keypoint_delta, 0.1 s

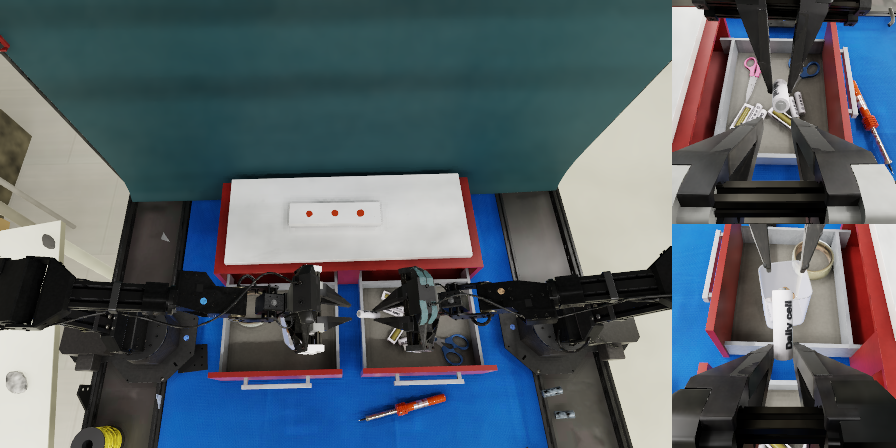R 78 786 161, -84 54 -1, -4 -4 100, 13. L 15 757 160, 87 49 4, 4 0 -100, 20. Camera 1012, 0 91 41, 100 0 0

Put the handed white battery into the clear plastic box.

R500494496492486506493488493 L502497496508485504509484495
